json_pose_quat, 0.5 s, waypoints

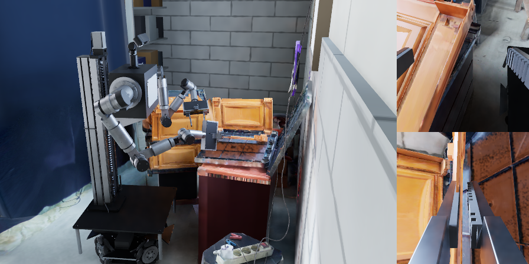R 496 87 129, 77 58 -28, -3 -39 -92, 6. L 309 223 158, 20 -83 -52, -98 -19 -7, 76. Camera 509 -1778 840, -9 93 -34, 100 10 0
{"right": {"position": [0.496, 0.087, 0.129], "rotation": [0.492, -0.760, 0.246, -0.346], "gripper": 0.006}, "left": {"position": [0.309, 0.223, 0.158], "rotation": [0.288, 0.662, -0.568, 0.395], "gripper": 0.076}}

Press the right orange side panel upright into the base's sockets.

{"right": {"position": [0.477, 0.026, 0.254], "rotation": [0.237, -0.882, 0.189, -0.360], "gripper": 0.000}, "left": {"position": [0.308, 0.223, 0.159], "rotation": [0.292, 0.662, -0.563, 0.401], "gripper": 0.077}}
